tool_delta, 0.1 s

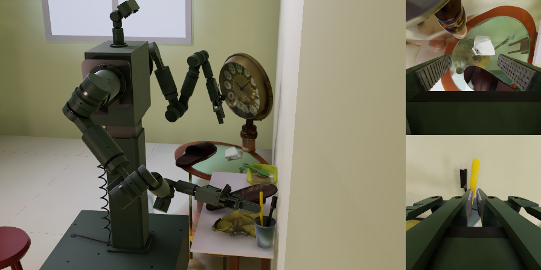R 182 765 1368, 89 5 -46, -43 -27 -86, 8. L 99 728 2201, 29 96 -5, -12 -2 -99, 85. Camera 908, 0 34 94, 100 0 0

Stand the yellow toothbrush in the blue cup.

R500500500500500500495
